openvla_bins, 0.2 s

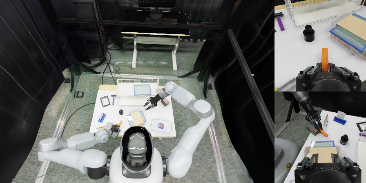R 68 143 1340, -66 58 47, -30 -78 54, 35. L -170 314 1430, 32 -6 95, 89 37 -28, 18. Camera 1406, 1 -57 -82

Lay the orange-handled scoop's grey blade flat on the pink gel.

128 128 128 128 128 128 89 128 130 131 128 127 130 11
